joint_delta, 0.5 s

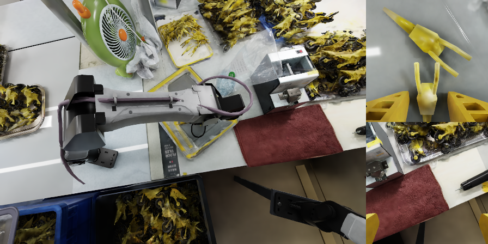R joints -12 77 98 -83 -5 -11, 280 -443 303, 47 -1 -88, 0 -100 1, 94. L joints -64 135 108 -61 -18 -80, 252 9 17, 30 10 -95, 29 -96 -1, 35. Camera 78 2 540, 24 13 -96, 23 -97 -7

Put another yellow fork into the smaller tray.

R500500500500500500501 L501504507500500500501
